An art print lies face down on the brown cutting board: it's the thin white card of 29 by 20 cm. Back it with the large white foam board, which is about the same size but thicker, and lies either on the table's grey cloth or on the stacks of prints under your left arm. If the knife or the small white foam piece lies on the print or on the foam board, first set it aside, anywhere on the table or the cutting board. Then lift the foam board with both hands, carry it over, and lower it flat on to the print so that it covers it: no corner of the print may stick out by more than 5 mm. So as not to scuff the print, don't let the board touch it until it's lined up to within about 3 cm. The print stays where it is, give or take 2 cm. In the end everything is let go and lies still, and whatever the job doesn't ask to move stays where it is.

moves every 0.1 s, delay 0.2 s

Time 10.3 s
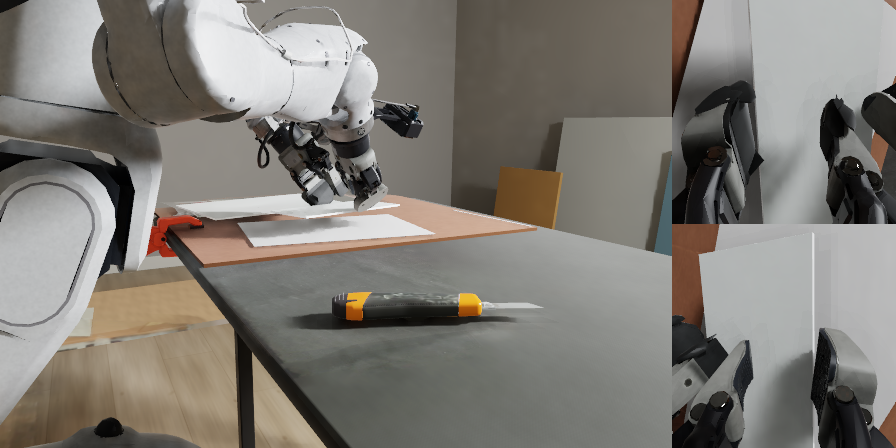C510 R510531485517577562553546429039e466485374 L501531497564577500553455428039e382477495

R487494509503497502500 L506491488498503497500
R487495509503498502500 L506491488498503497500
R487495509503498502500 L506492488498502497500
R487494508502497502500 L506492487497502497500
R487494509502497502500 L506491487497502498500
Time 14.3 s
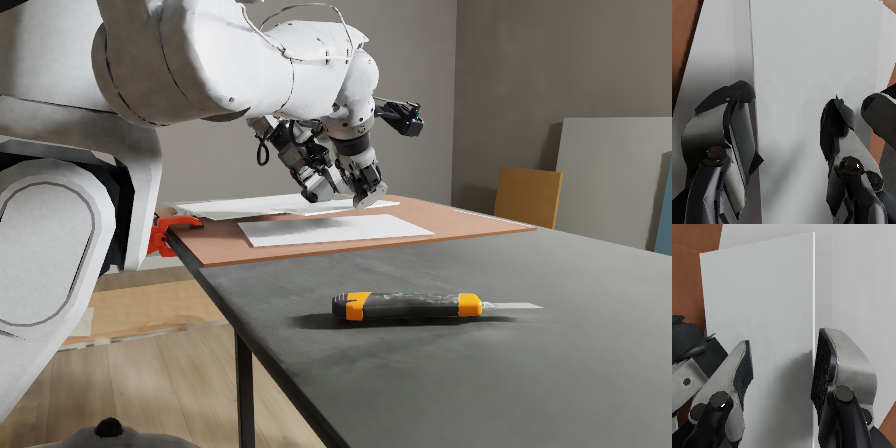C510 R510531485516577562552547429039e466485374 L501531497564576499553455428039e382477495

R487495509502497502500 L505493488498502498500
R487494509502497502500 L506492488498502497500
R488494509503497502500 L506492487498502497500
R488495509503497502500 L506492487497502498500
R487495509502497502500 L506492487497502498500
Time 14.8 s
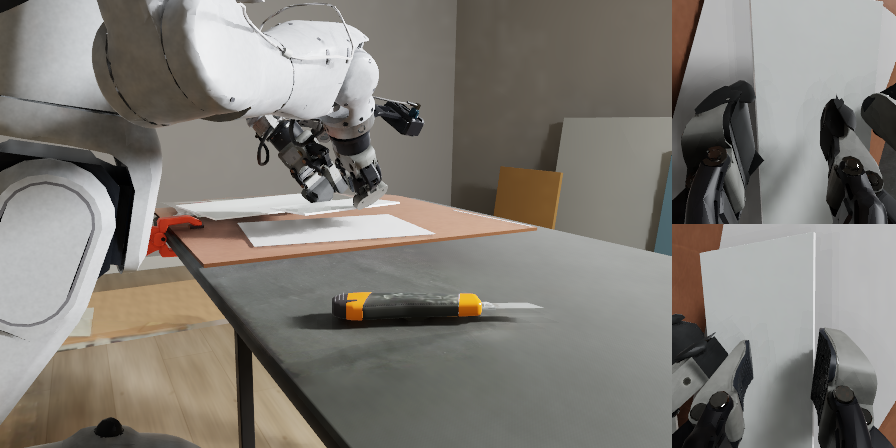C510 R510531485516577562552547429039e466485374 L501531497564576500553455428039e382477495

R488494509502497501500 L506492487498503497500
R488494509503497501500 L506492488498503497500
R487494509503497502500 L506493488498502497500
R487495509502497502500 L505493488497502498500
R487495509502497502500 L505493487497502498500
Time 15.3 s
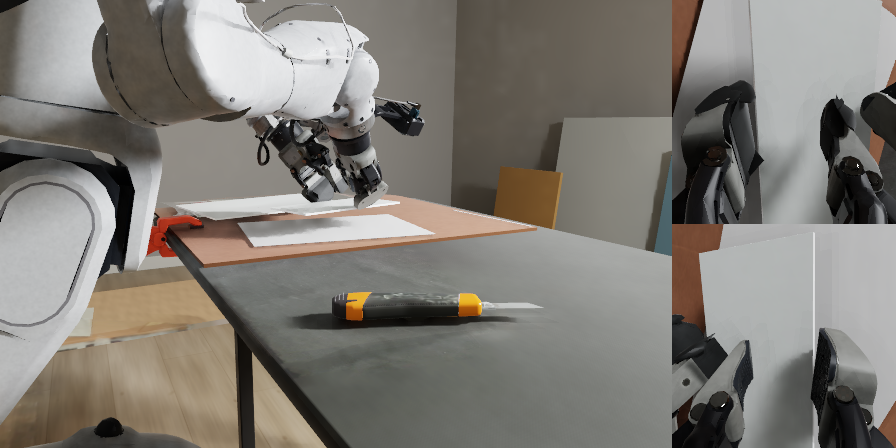C510 R510531485516577562553546429039e467485374 L501531497565576500553455428039e382477495

R487494509503497502500 L506493488497502498500
R487494509503497502500 L506492488498502498500
R488494507503498502500 L506493486498502498500
R489494505503498502500 L506493484498503497500
R490494500502499502500 L508492480497504497500
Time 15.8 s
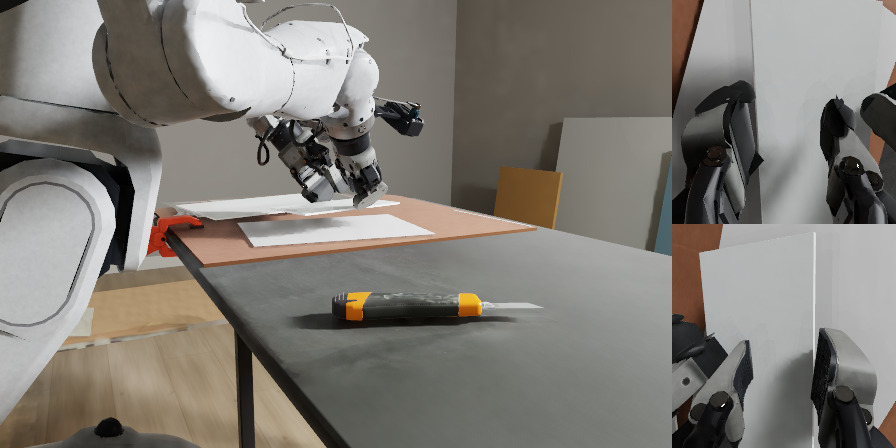C510 R510531484516577562552547429039e466485373 L501531497564577500553455428039e382477495

R490495496502500502500 L508493476497505498500
R492495490503501501500 L510493470498506498500
R493495486503502501500 L511493466498507498500
R494496481502503502500 L511493461497507498500
R494496478502503502500 L512493458497508498500
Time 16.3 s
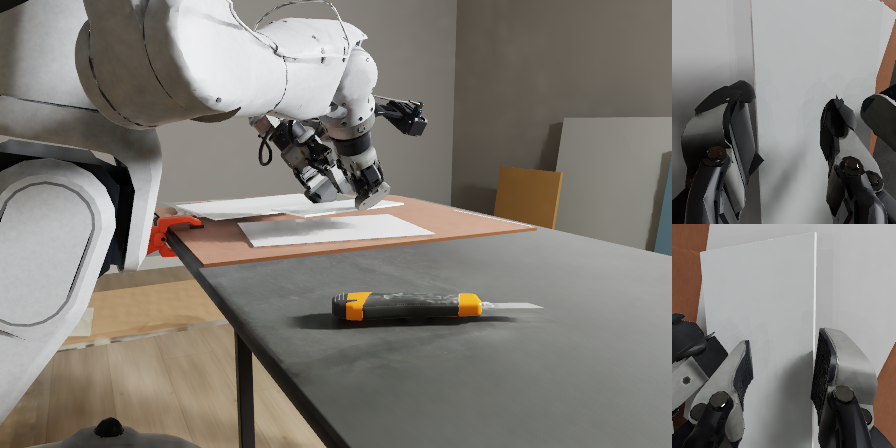C510 R511530478520576561549547426039e464485368 L503530491564576496549455425039e384478495

R495496473503504502500 L513494453497509498500
R496495470503505502500 L514493450497510498500
R496495469502505502500 L513493448498510498500
R497495470502505502500 L513493449498510498500
R497496470503506502500 L512493448497510499500
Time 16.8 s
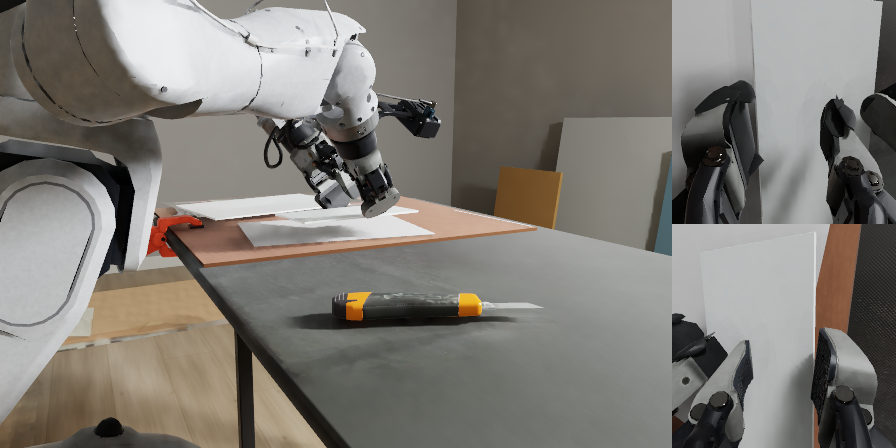C510 R515530460527577559540546421039e457483355 L508530474564576489540455420039e390480492

R497495470503506501500 L512493448497510499500
R497497470503505501500 L512494448497510498500
R497498470503505502500 L512496448497510498500
R497503474503505502500 L510500451497510499500
R497506479503504501500 L509503455498509499500
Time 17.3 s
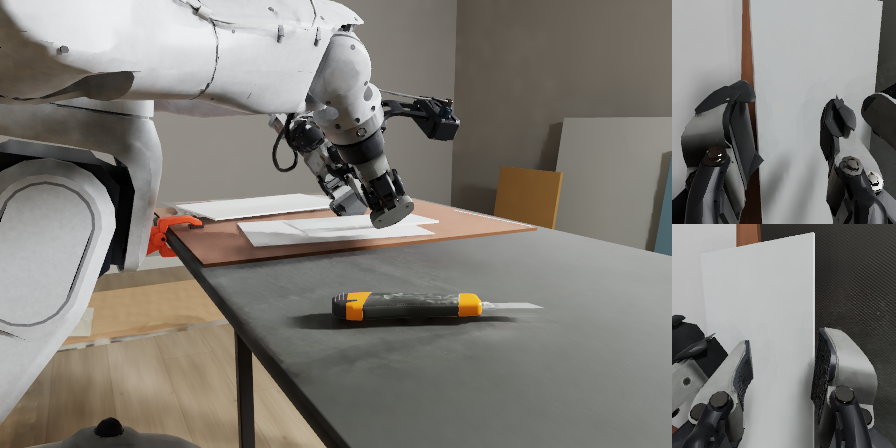C510 R518531440534577554528547416039e449479344 L513531455561576480529455416039e398481488

R496506483503503501500 L508503461498508498500
R497505485502502501500 L507502465497507498500
R497502490502501501500 L506499470497506499500
R497500493502501501500 L505496474498505499500
R496498498 L504494479498504499500
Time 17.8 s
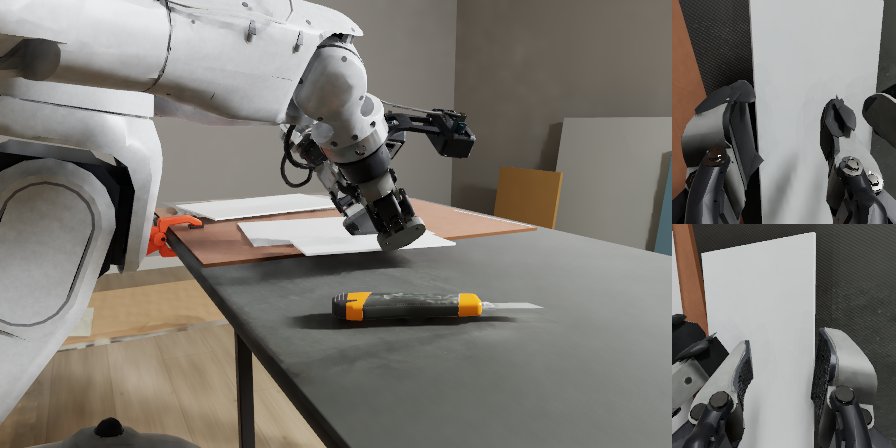C510 R520535427539577551521547414039e443476338 L516536443559576474521455413039e405481485

R496497501503500500500 L503493482498503498500
R496495505503499500500 L503493486498502498500
R496495507503499501500 L502493488498502499500
R496495509503498501500 L501493489
R496495509503498500500 L501494489
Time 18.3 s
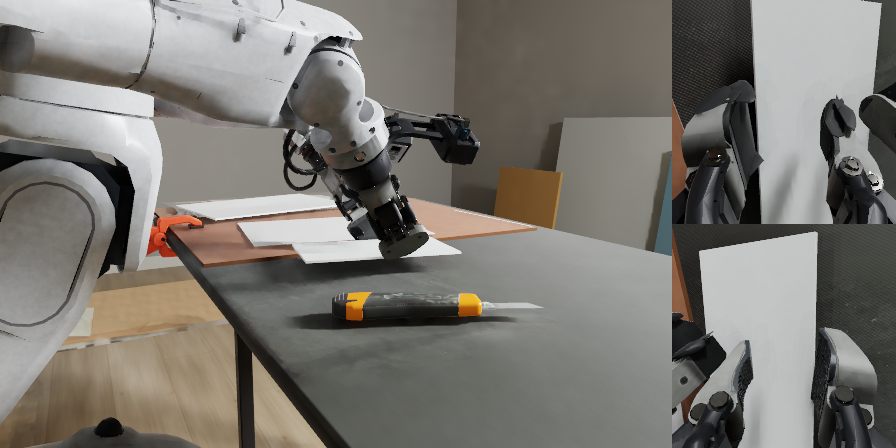C510 R520536424540577550519547414039e441474336 L517536439559576473519455413039e407481483

R496495509 L501494489
R496495509 L501494489498502499500
R496495509 L501493489498502498500
R496495509 L501493489498502498500
R496499508 L501498489
R496504508 L501502489498501499500
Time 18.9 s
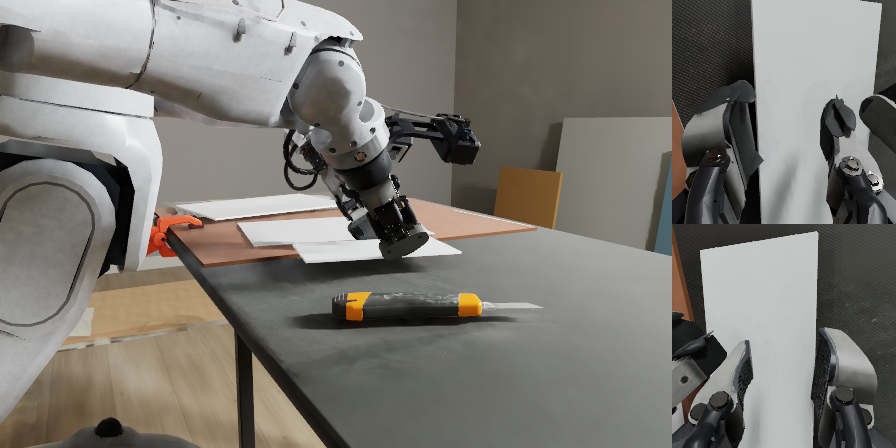C510 R521536424540577551519547414039e441474336 L517536439559576473519455413039e407481483

R496507508 L500505489
R496507508 L500505490
R496503508 L501502491
R497500507 L501500493
R497498508 L502498493
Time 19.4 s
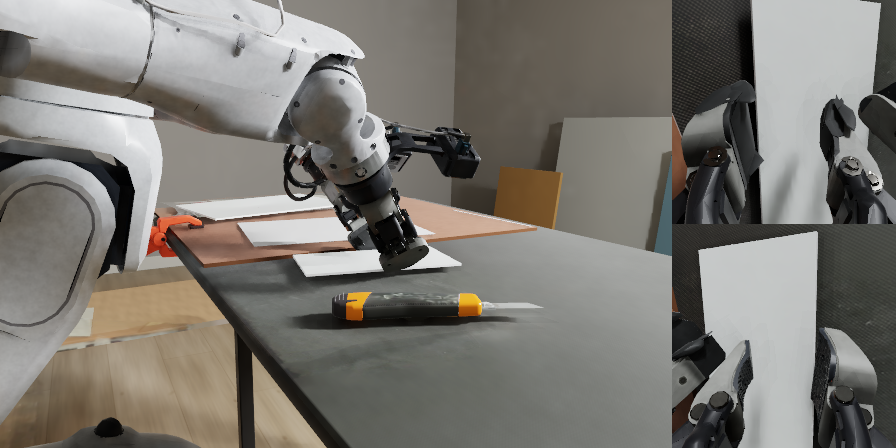C510 R520541423539577551520547414039e441475337 L517540439559576473519455413039e407481483

R498498508 L502497493
R500498502501500500500 L502497500499500499500
R503498495500501500500 L501499506500499499500
R503493492 L500494509
R504489490 L499489511
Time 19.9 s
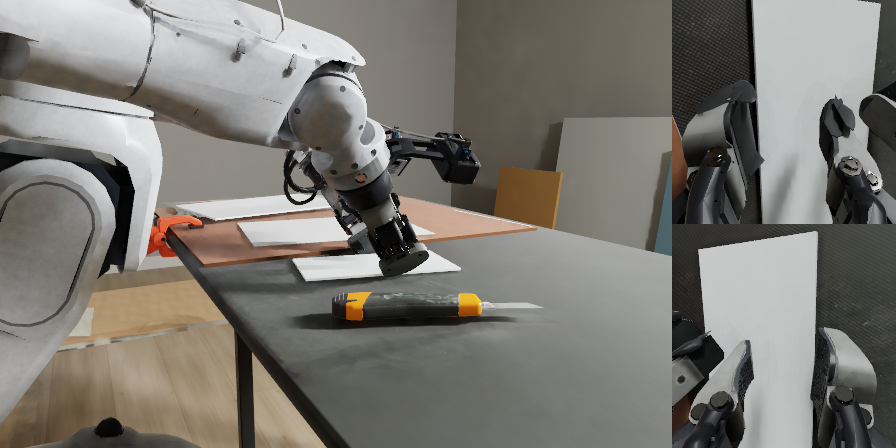C510 R520541423539577551519547414037e441474337 L517541440559576473519454413037e407481483

R504487491 L500486510500500499514
R504487492 L501486509
R503482494 L501482507500499499495
R503478495 L501477506500499499488
R502484497 L502483503499500499491
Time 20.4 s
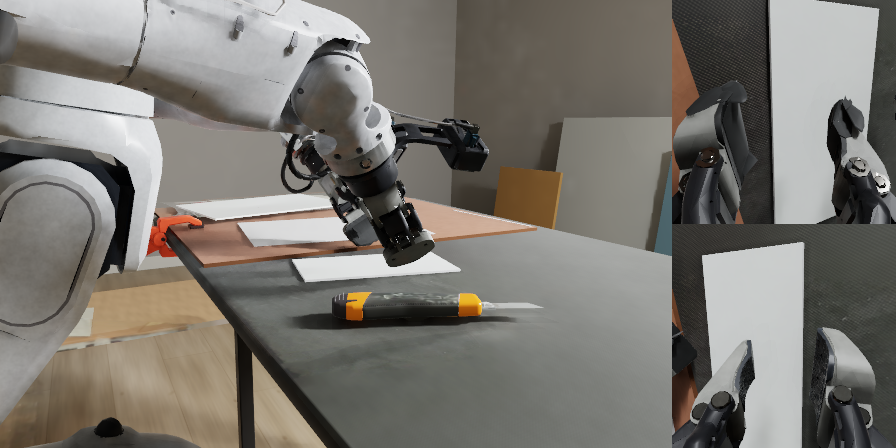C510 R522536419539577551519547414037e440472334 L516536444559576473519455413045e405481486

R502493499 L503492502
R501498500 L502497502
R501498500 L502497501
R501498500 L502497500
R501498500 L502498501
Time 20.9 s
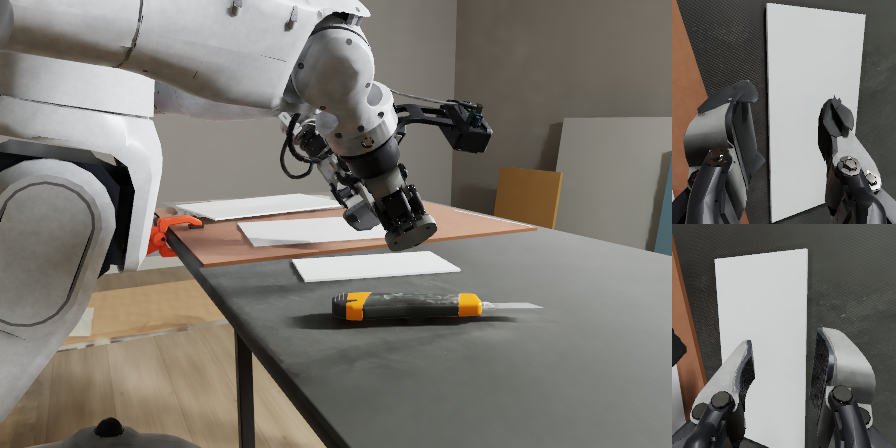C510 R522532418539577551519547414037e440471332 L516532445559576473519454413036e404481487

R501498500 L502499500
hold
hold
hold
hold
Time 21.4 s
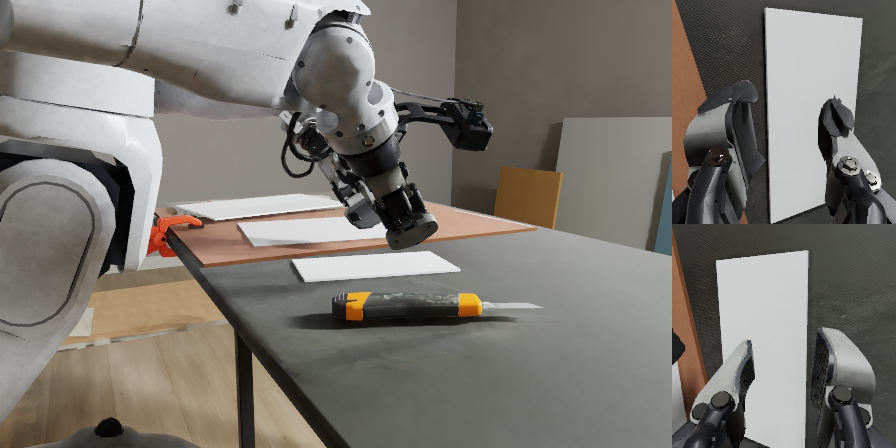C510 R522532418540576551519547414037e440471332 L516532445559576473519454413036e403481488

L495494510501499500500
L490488520501498500500
R500499500500500500506 L482485538502496501505
R500499500500500500506 L475485549502495501505
R500499500500500500510 L472488555502494501507
R500499500500500500507 L471491556502494501500
R500499500500500500510 L471494556502494501506
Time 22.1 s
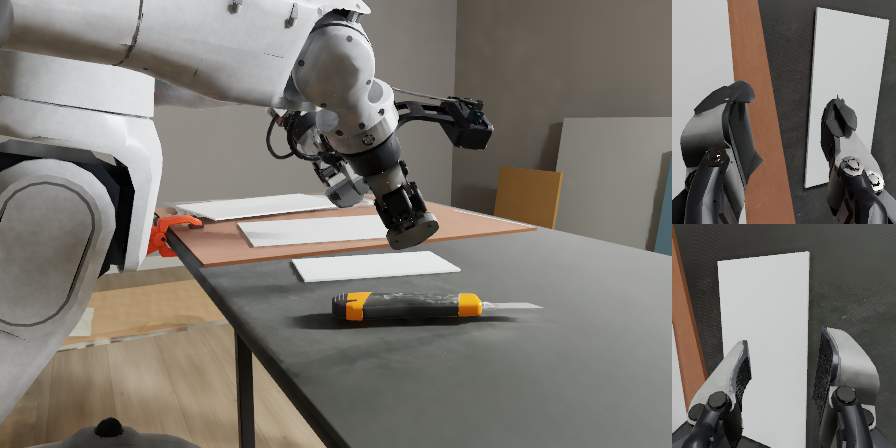C510 R522532418540576551519547414044e440471332 L507525464560577479525457414042e393479496

R500499500500500500507 L471495556502494501500
R500499500500500500510 L471497556502494501505
R500498500500500500507 L471498557503494501500
R500498500500500500510 L471500558503494501506
R500498500500500500507 L471500557502495501500e471478518
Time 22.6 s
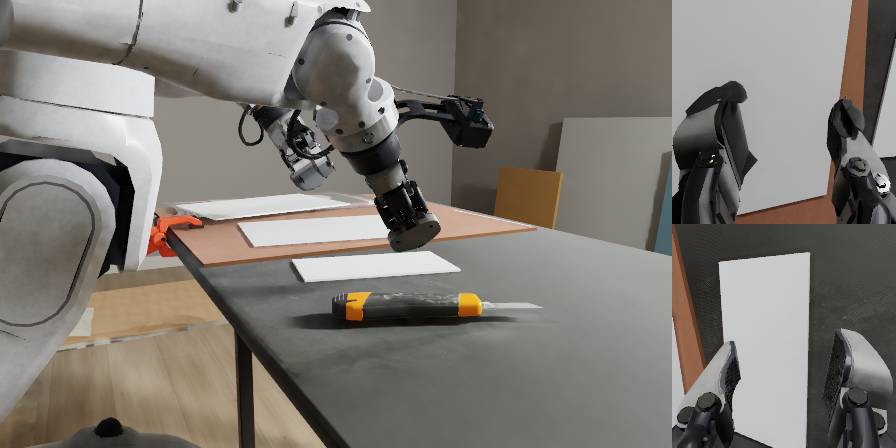C510 R522531418540576551519547414059e440471332 L492523492561578487535459415049e376472506

R500499500500500500510 L470501558503494502506e473477516
R500499500500499500507 L470502558503494502500
R500498500500500500507 L470503556502494502505
R500498500 L469506559503494502500
R500498501 L470507559503494502500
